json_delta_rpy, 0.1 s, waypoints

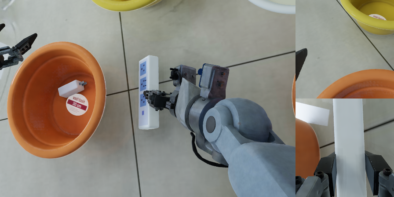R 427 61 49, 29 74 -60, 5 -64 -76, 30. L 540 314 236, 78 -24 -57, -30 -95 -1, 101. Camera 301 -201 716, 16 37 -92, 7 -93 -37

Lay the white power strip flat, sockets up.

{"right": {"position": {"x": 1.3, "y": -0.9, "z": -13.7}, "rotation": {"roll": -0.3, "pitch": 0.0, "yaw": -0.2}, "grip": 0.42}}
